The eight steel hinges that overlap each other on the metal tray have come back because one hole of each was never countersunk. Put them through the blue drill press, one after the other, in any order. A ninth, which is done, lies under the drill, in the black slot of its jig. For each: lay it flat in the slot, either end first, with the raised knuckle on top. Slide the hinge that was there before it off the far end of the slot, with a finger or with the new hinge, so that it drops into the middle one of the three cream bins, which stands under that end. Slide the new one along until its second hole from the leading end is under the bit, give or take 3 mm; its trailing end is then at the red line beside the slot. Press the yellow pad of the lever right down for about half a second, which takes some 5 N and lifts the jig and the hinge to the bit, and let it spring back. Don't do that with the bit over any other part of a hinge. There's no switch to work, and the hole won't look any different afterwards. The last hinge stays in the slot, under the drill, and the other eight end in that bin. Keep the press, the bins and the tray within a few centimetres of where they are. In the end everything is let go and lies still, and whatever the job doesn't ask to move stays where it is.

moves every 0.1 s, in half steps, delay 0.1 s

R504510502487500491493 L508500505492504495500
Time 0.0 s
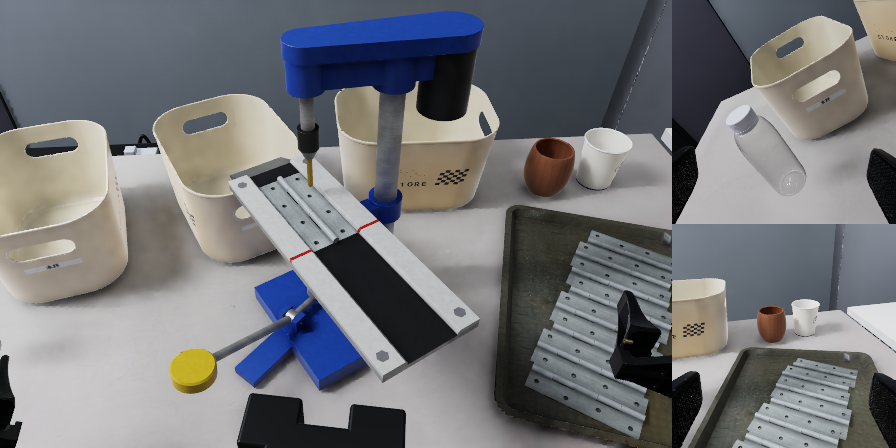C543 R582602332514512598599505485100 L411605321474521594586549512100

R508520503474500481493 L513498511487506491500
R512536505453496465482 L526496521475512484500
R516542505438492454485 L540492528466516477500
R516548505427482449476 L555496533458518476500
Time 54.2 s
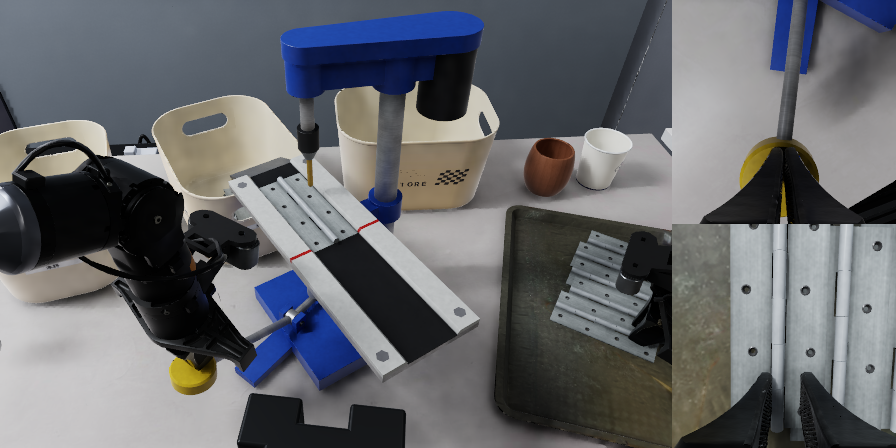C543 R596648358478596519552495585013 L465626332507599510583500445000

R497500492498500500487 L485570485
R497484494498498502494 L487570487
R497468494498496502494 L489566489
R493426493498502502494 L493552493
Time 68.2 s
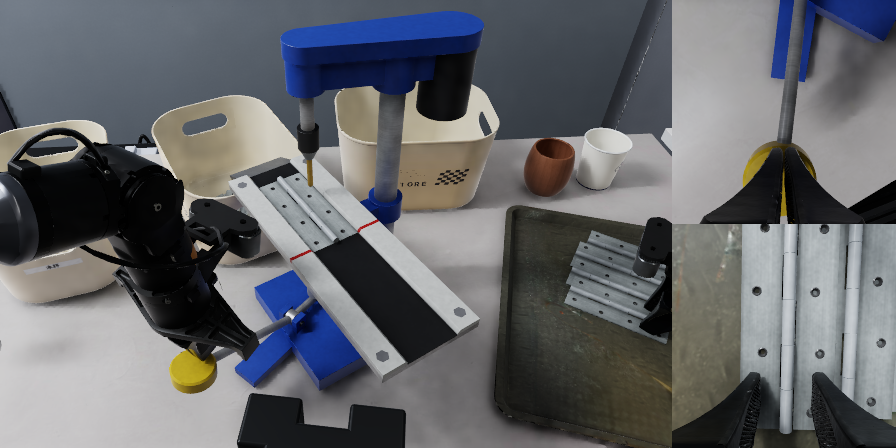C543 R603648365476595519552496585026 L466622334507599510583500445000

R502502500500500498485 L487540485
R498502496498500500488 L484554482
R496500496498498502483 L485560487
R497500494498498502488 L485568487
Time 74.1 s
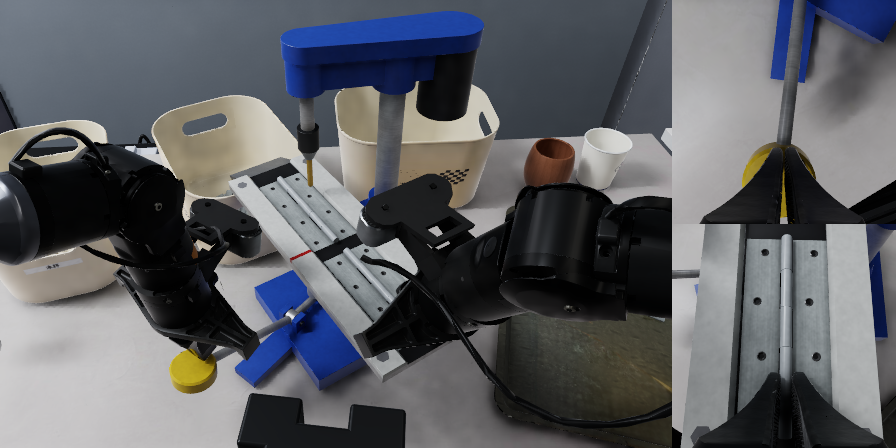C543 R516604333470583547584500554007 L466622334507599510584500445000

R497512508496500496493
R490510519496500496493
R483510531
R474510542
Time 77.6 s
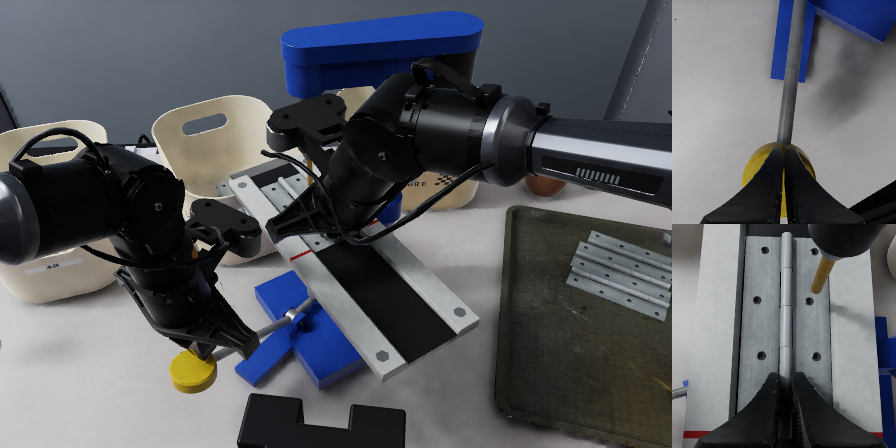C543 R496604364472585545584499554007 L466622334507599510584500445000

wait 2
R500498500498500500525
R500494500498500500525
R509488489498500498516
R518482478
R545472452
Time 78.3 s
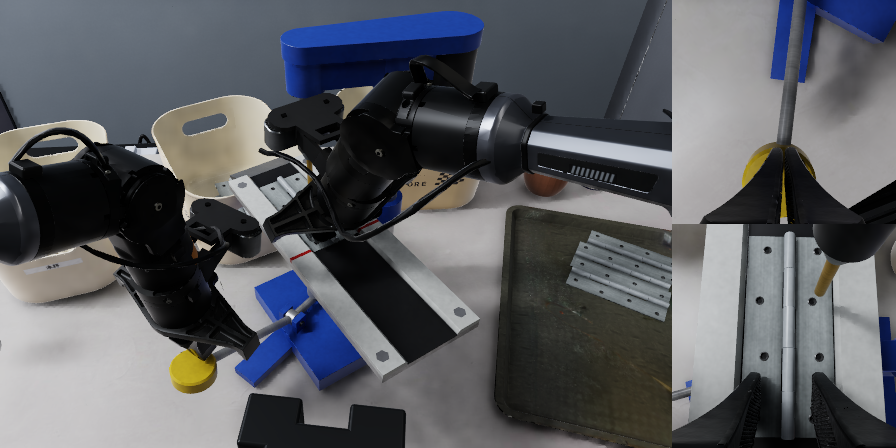C543 R497604363472585544584500554030 L466622334507599510584500445000

R567462430
R605466428500494498500
R634472438499488494500
R656486465497482492500
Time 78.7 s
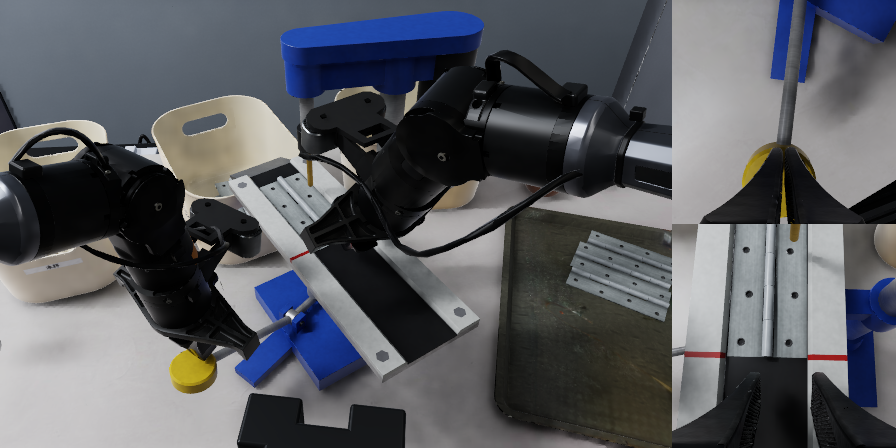C543 R512598353472585544583499556030 L466622334507599510584500445000

R662498483493480489500
R661510501493478489500
R656518511493476491500
R651526520495476491500
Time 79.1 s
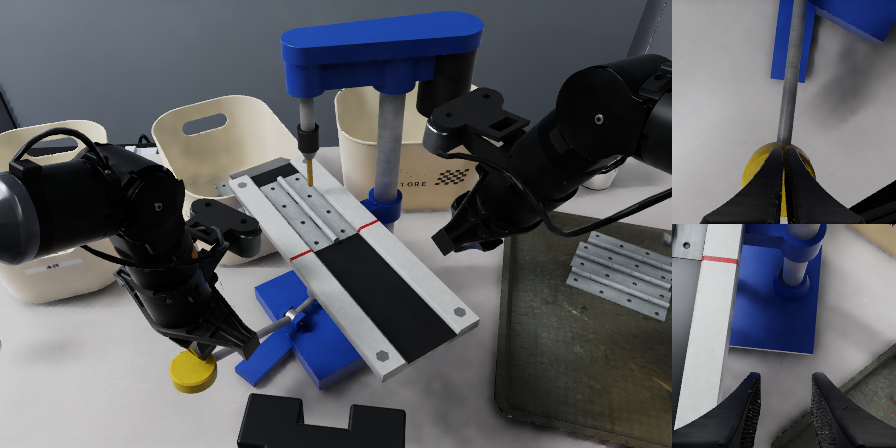C543 R540599354472589538578497563030 L466622334507599510584500445000

R646530524495476491500
R642538530495476491500
R641548534493474491500
R637554537493474491500
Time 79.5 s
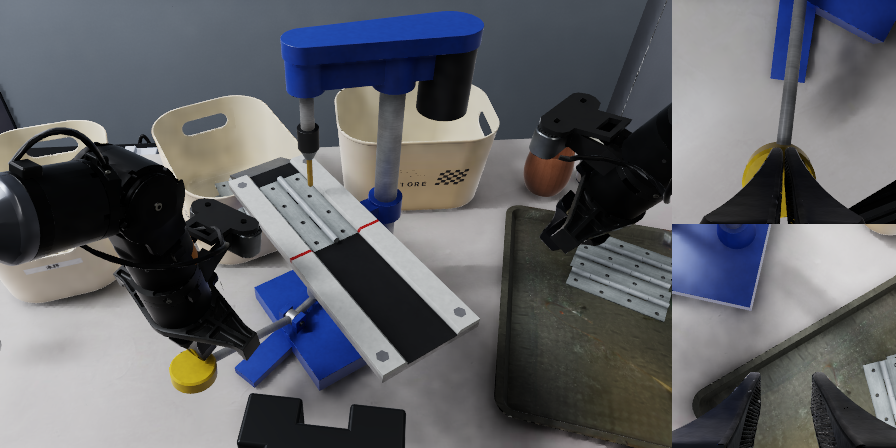C543 R565605360473591531570497571030 L466622334507599510584500445000

R635558541495476491500
R629568540495476493500
R625576540495478493500
R615588537495478493500
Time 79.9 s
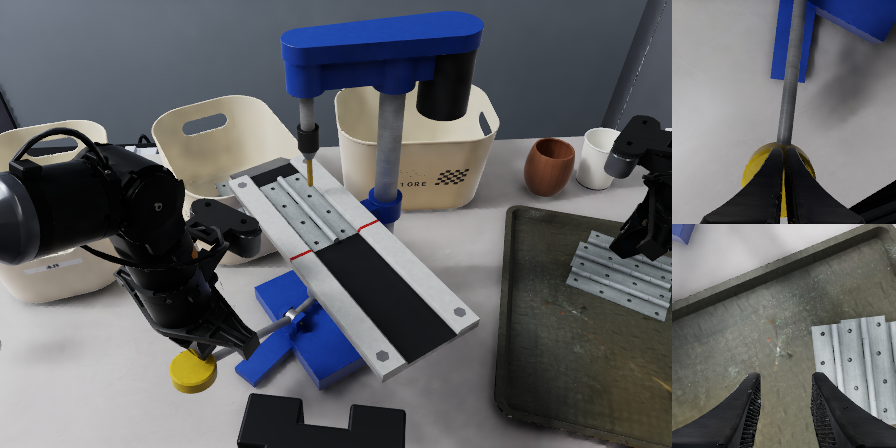C543 R591619369473593523560497580030 L466622334507599510584500445000

R609598534497478492500
R588602528499484494500
R570602523501490494500
R543588514502494496500
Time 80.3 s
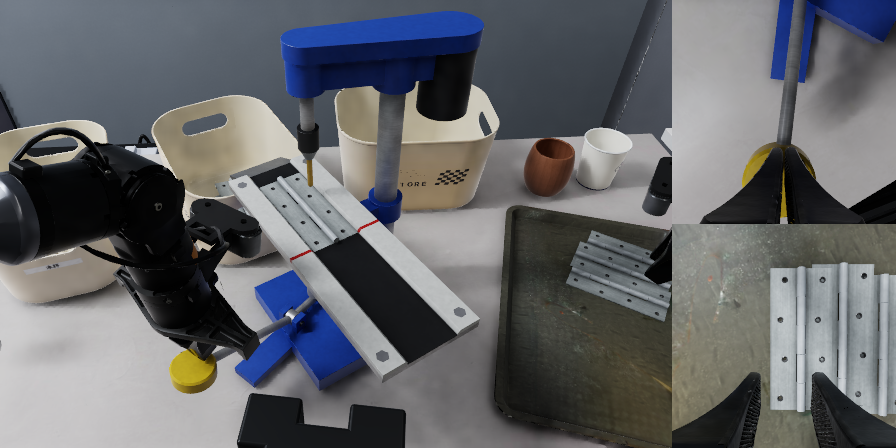C543 R604636372473594519553499585030 L466622334507599510584500445000

R523572510
R507550507
R498538500
R494524495
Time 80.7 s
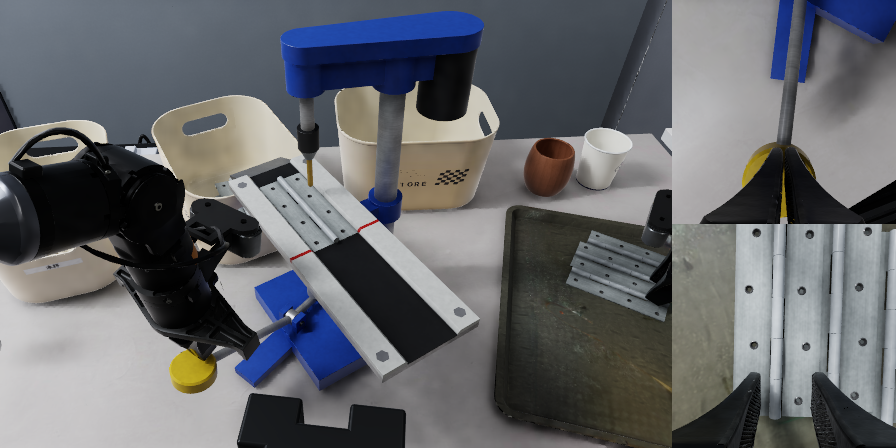C543 R607646374474594520552496585030 L466622334507599510584500445000

R494516495
R494510495
R494508495
R495506493
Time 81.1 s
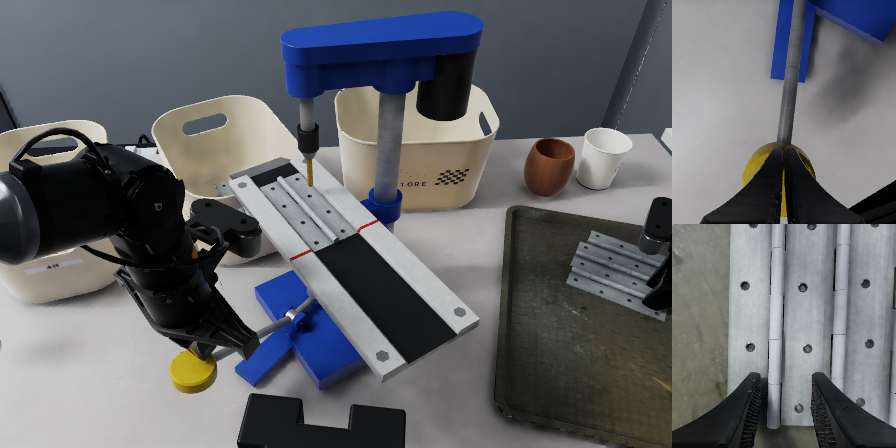C543 R607648375474594521552495585030 L466622334507599510584500445000

R493506493
R493506493
R493506491
R493506491
R493506491
R493504493
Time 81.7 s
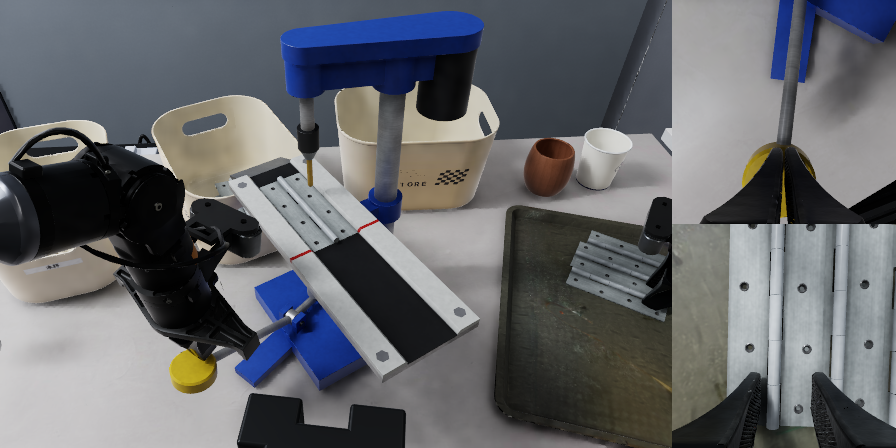C543 R607648375474594521552495585030 L466622334507599510584500445000

R495504493
R495504493
R497504494
R496504496
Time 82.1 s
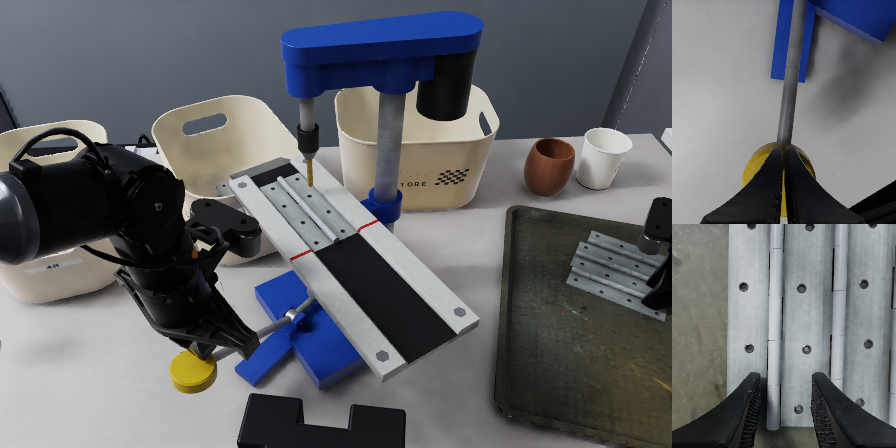C543 R607648375475594522552495585030 L466622334507599510584500445000

R496504496
R496504496
R496504496
R496502496
R498502496
R498502496
R498502496
R496502496
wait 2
R496500496498500500491 L496510496
R495502491498500500491 L493520491
R495502489500500500485 L485538485
R497502492500500500488 L484552482
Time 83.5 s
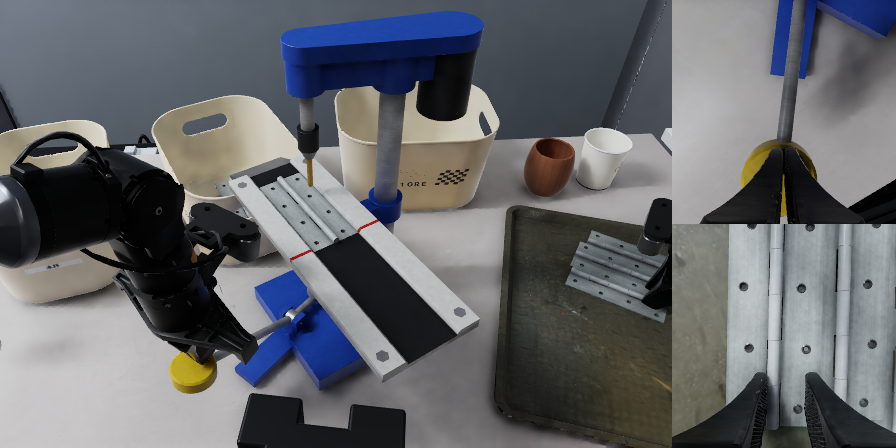C543 R607648373474594521552495585017 L465625333506599509583500445000

R498500498500500500483 L485558485
R500500500500500498488 L483570484
R502484502500498498494 L485570487
R502466502502496500494 L489566489
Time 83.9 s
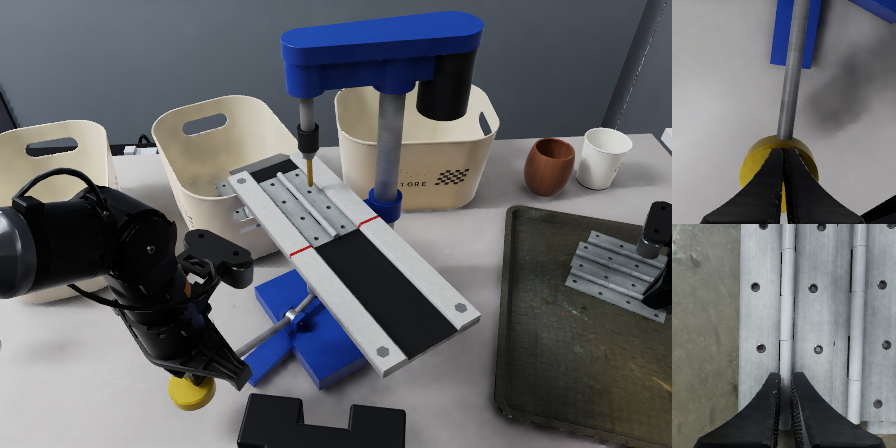C543 R606648372474594520552496585007 L464632331508599511584500445000

R496428500502500500494 L491552493
R492388501502506498494 L492538495
R478348504506514497494 L494532495
R463324507511518495494 L494530495
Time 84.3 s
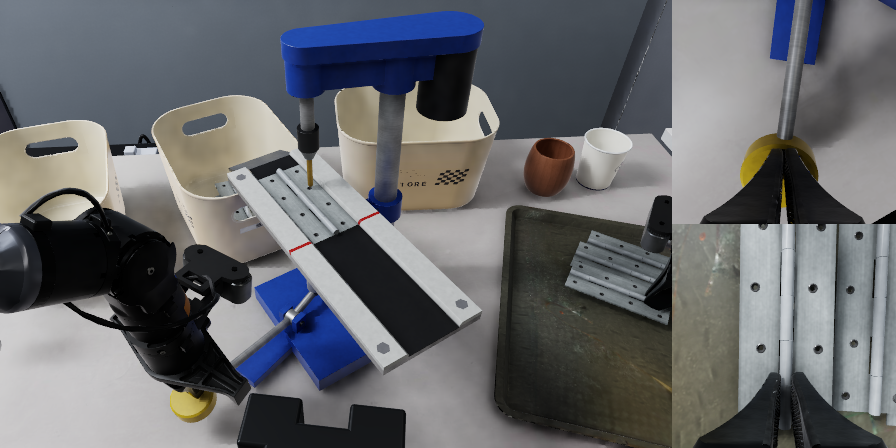C543 R602638368471595515553503585007 L463635330508599511584500445000

R438326500511520495493 L494530495
R416336492511522495493 L494532495
R395356480511524495493 L496512498
R384374473511524495493 L498492500
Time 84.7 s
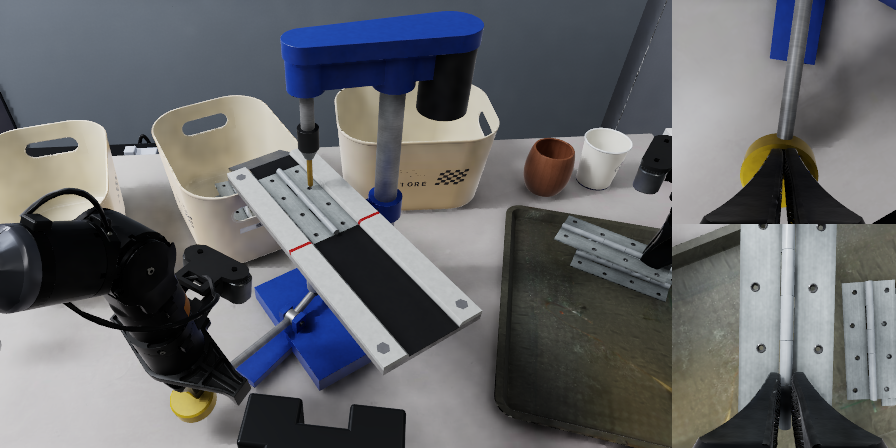C543 R588615364474595517562503579007 L463635330508599511584500445000

R371398464510524497493 L503468506
R365412459510524499493 L507446511
R360428455512524501493 L511444515
R358436452512526501493 L513448515
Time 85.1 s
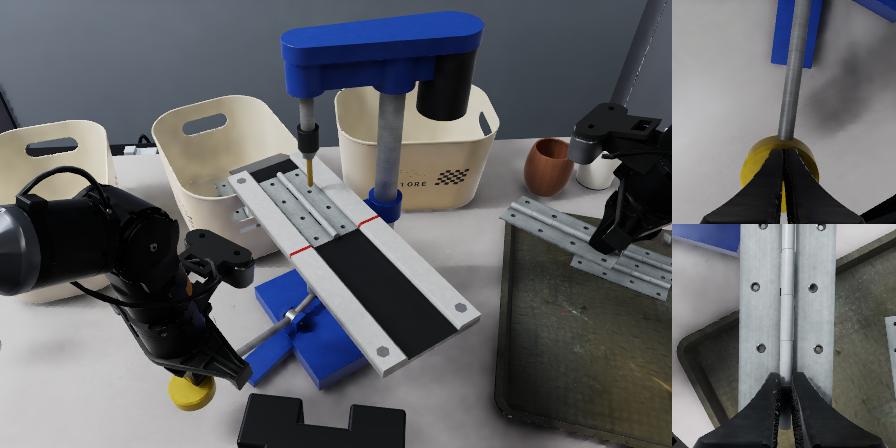C543 R565604355477596518569503572007 L465627332507599510584500445000

R356448450514526501493 L509466511
R356454452516528504493 L506482505
R356462452518528506493 L502492500
R352466452519528508493
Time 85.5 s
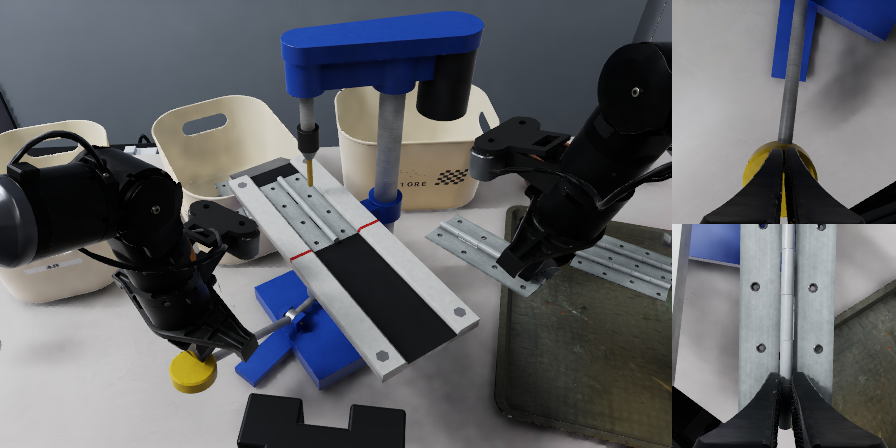C543 R541603342484597517577502564007 L466623334507599510584500445000

R363470457519524512493
R367472459519512514493
R365474459512500523493
R356478452503498534493
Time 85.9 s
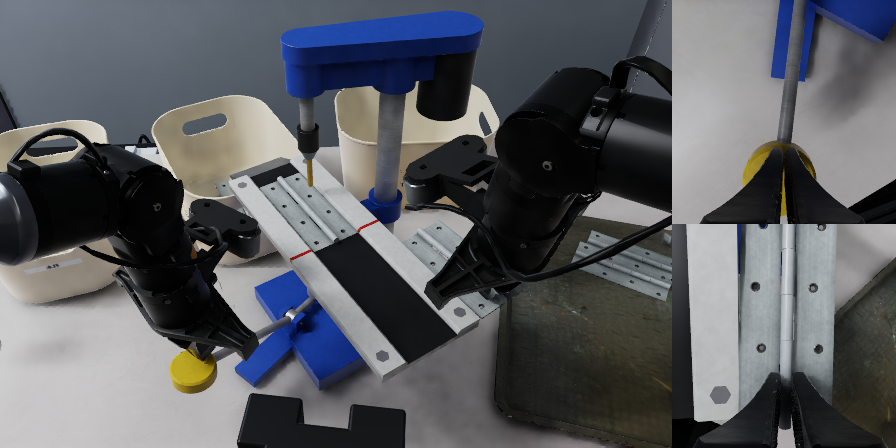C543 R536602339505594532584478550007 L466622334507599510583500445000

R357480456498492546493
R366478455493488548493
R414482474495488532493
R462472502504496518493
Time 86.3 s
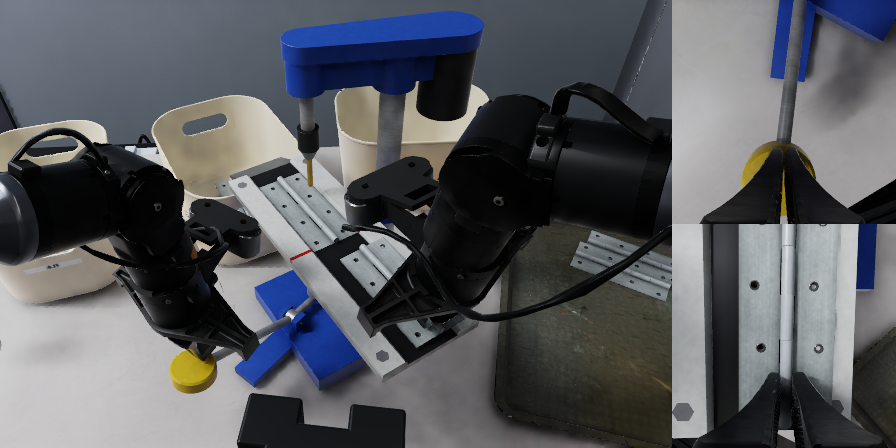C543 R520604331489596526584495554007 L466622334507599510583500445000

R471472507506498517493
R471470509506498517493
R475472510507498513493
R483478508505498511493
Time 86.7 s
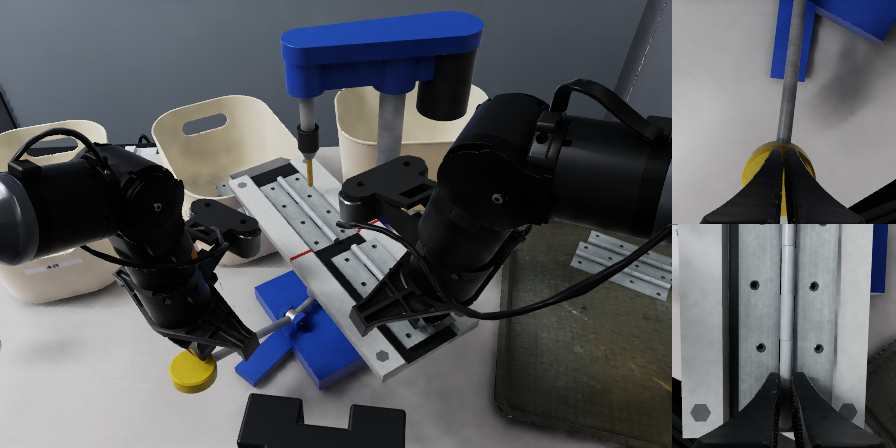C543 R518602332485595526584498554007 L466622334507599510584500445000

R491486505503500506493
R498492502
R500494500
R500494500
